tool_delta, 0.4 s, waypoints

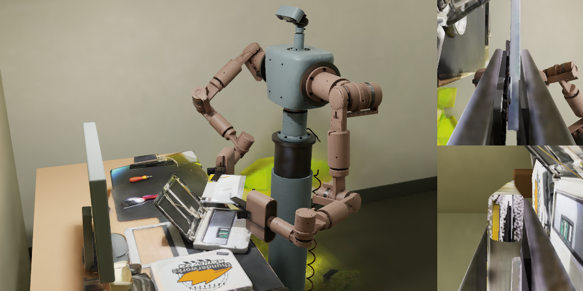R -16 753 1661, -31 0 -95, 0 100 0, 2. L 57 753 1501, -60 -1 80, 0 -100 -1, 3. Camera 873, 0 34 94, 100 0 0

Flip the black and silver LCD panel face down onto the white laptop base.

R489500524500500501498 L514500477500499500497
